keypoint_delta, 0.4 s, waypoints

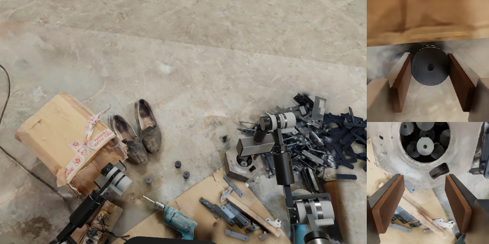R 312 1268 464, 2 100 -10, 98 0 17, 37. L -324 1420 411, -13 98 15, 72 -1 69, 30. Camera 1445, 1 89 45, 100 -1 0

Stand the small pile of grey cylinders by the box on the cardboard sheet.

R500500500495500499504500501 L526452503494499492508499506
